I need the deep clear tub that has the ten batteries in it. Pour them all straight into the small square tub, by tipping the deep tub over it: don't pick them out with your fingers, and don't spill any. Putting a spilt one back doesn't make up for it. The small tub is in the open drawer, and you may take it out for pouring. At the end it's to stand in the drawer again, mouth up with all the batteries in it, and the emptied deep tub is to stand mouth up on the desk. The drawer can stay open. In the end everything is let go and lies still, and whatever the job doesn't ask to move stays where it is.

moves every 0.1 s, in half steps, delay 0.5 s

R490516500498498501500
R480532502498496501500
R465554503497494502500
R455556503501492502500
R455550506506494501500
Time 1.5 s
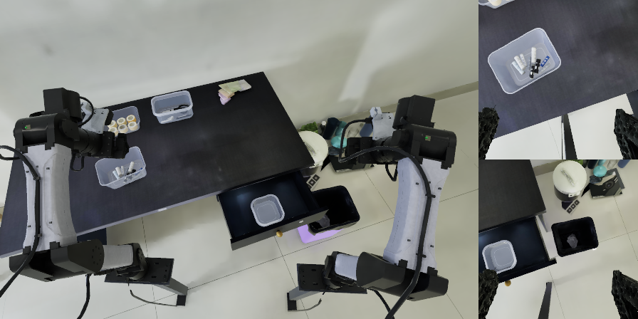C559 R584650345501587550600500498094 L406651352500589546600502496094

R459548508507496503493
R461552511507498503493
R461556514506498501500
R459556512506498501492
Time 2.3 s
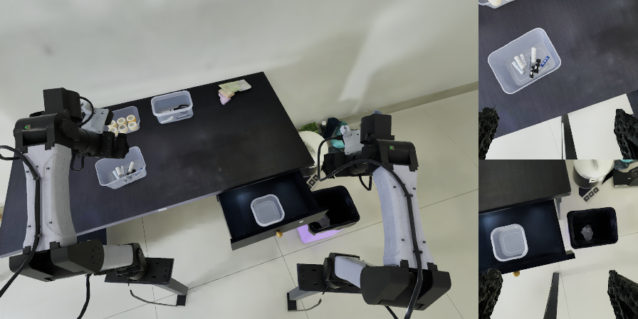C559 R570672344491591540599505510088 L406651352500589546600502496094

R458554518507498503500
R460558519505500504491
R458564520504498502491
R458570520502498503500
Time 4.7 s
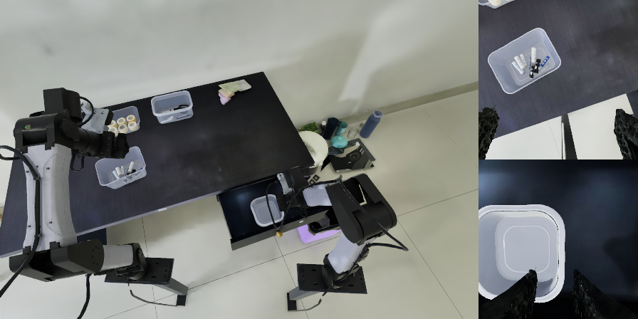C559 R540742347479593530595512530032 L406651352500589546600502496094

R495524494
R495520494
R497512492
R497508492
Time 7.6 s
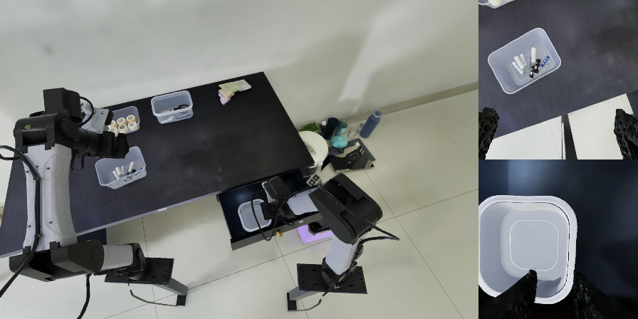C559 R525744339475593526593516532032 L406651352500589546600502496094

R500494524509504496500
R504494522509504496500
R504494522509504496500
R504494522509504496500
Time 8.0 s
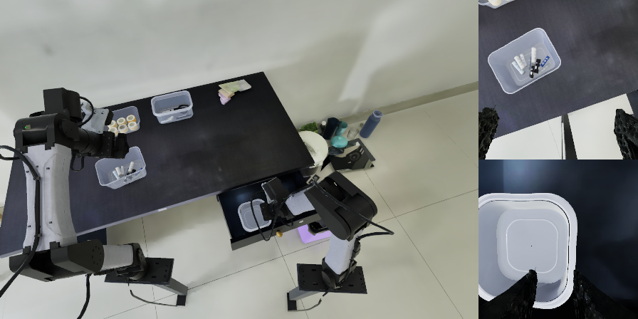C559 R525747339475593526594516531032 L406651352500589546600502496094

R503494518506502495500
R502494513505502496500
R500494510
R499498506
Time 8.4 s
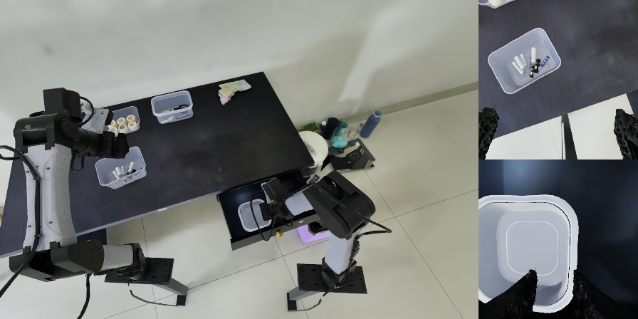C559 R524747340475593527594516531032 L406651352500589546600502496094

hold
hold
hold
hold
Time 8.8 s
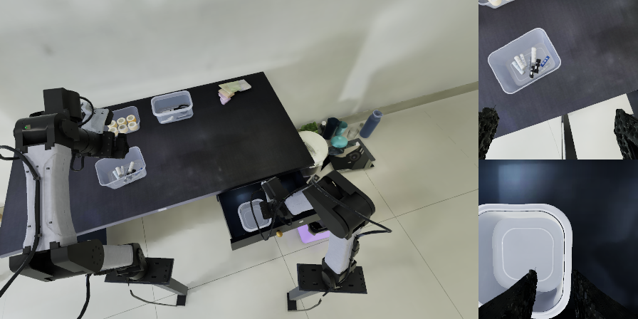C559 R525746342477593530594513530032 L406651352500589546600502496094

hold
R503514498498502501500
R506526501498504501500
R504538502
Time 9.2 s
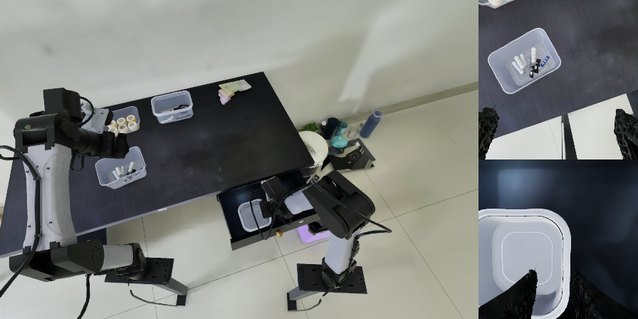C559 R525746342477592531594513530032 L406651352500589546600502496094

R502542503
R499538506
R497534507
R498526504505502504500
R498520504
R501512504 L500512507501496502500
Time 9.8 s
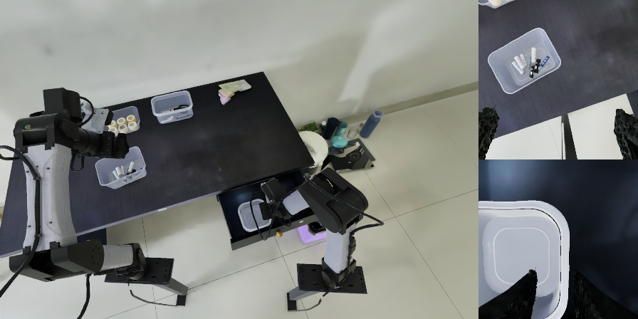C559 R525752341479594528595512529032 L406651352500589546600502496094

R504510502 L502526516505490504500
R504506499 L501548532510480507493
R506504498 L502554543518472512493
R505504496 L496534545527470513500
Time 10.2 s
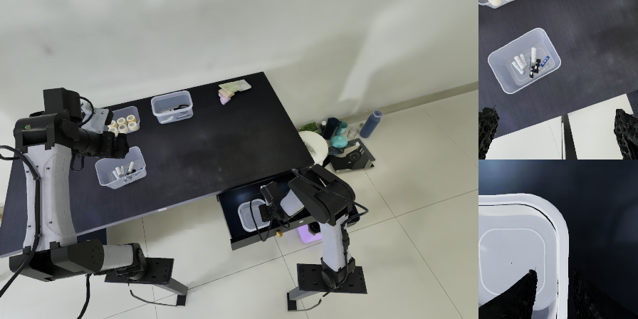C559 R525757342479593529595513529032 L406651352500589546600502496094

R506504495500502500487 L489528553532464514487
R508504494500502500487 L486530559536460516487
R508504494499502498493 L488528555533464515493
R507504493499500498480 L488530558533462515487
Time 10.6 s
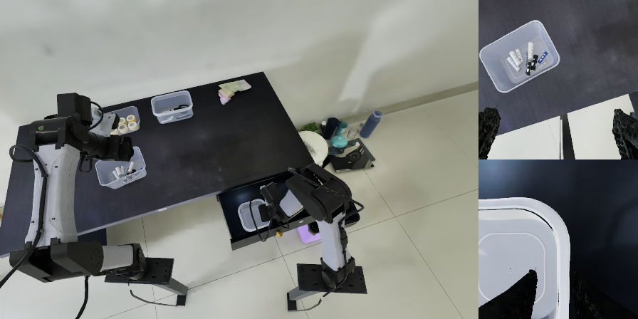C559 R524758343478593530595513529032 L408662353498591542600503499088

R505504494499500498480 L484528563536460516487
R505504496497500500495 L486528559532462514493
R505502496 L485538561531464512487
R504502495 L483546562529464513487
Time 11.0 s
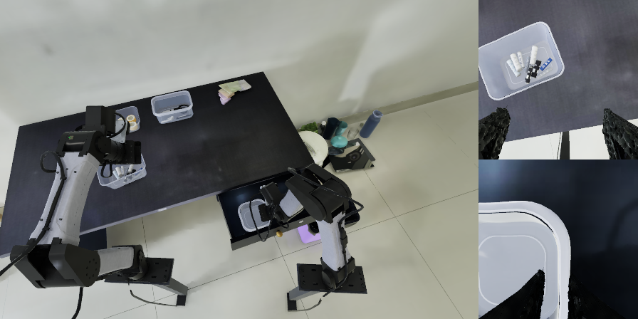C559 R524758343478592531595513529020 L410673358486588546599509512076

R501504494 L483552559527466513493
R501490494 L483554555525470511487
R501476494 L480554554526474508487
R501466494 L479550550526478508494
